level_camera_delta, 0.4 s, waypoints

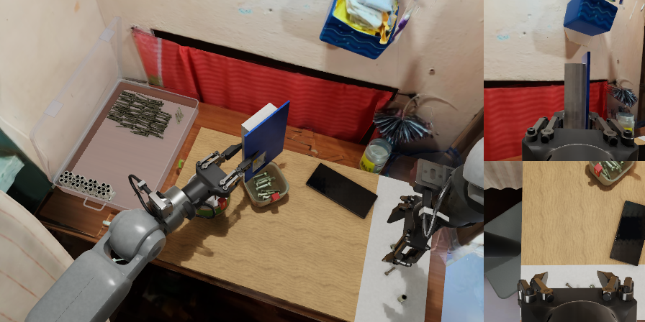R 270 713 248, -16 99 5, 29 1 96, 79. L 15 712 446, 72 0 69, 69 -2 -72, 34. Camera 896, 0 86 51, 100 0 0

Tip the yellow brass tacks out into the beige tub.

R500500500500500500501 L518504482525500524466
